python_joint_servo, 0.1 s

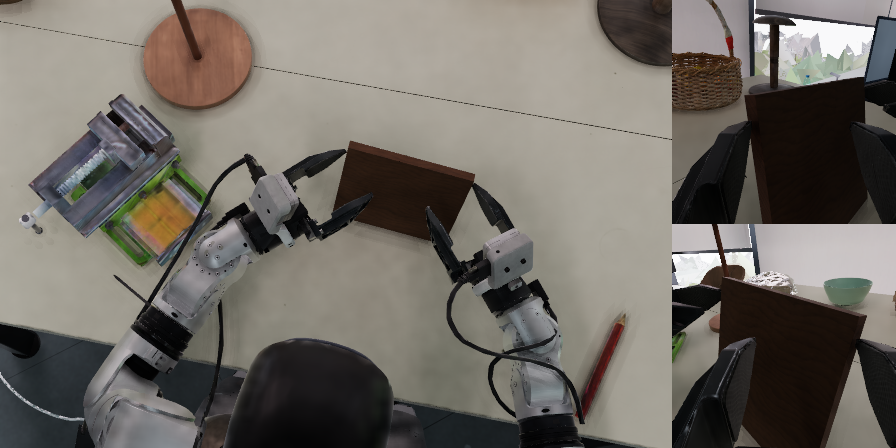R joints -16 -39 18 -5 42 -6 21, 341 -83 132, 74 67 8, 67 -74 -7, 57. L joints -18 26 -16 -7 -34 0 -24, 340 40 139, 71 -70 11, -71 -71 5, 57. Camera 2 -30 1117, 28 7 -96, 25 -97 0
right.servo_j([-0.284, -0.679, 0.306, -0.086, 0.736, -0.105, 0.373])
right.gripper.move(0.057)
left.servo_j([-0.311, 0.454, -0.282, -0.127, -0.590, -0.001, -0.416])
left.gripper.move(0.057)

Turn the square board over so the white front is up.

right.servo_j([-0.274, -0.526, 0.344, 0.187, 0.504, -0.566, 0.551])
right.gripper.move(0.056)
left.servo_j([-0.298, 0.340, -0.330, 0.185, -0.393, -0.507, -0.564])
left.gripper.move(0.056)
